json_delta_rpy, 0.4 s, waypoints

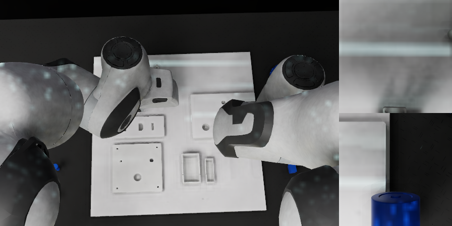R 434 -252 54, -1 2 -100, -1 -100 -2, 31. L 501 37 24, 0 0 -100, 0 -100 0, 8. Camera 147 -23 1006, 32 -2 -95, -6 -100 0

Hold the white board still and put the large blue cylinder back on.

{"right": {"position": {"x": -69.2, "y": 74.4, "z": 18.1}, "rotation": {"roll": -0.7, "pitch": -0.3, "yaw": -1.0}, "grip": 0.32}, "left": {"position": {"x": 0.0, "y": 2.0, "z": -1.8}, "rotation": {"roll": -0.1, "pitch": 0.0, "yaw": 0.0}, "grip": 0.02}}
